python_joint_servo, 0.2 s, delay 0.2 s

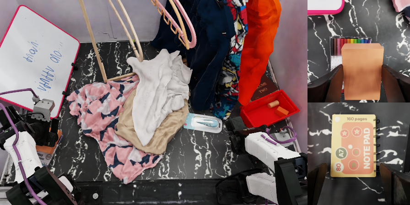R joints 11 67 20 -43 55 91, 146 -399 29, 15 -81 -56, -98 -18 0, 87. L joints 38 62 38 -40 24 47, 209 409 85, 58 -8 -81, -23 -97 -7, 60. Camera -173 8 957, 51 0 -86, -2 -100 -1
right.servo_j([0.192, 1.173, 0.341, -0.745, 0.956, 1.580])
right.gripper.move(0.087)
left.servo_j([0.663, 1.076, 0.672, -0.702, 0.424, 0.816])
left.gripper.move(0.060)

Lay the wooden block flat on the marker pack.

right.servo_j([0.190, 1.200, 0.340, -0.721, 0.947, 1.591])
right.gripper.move(0.088)
left.servo_j([0.767, 1.214, 0.667, -0.597, 0.519, 0.951])
left.gripper.move(0.047)
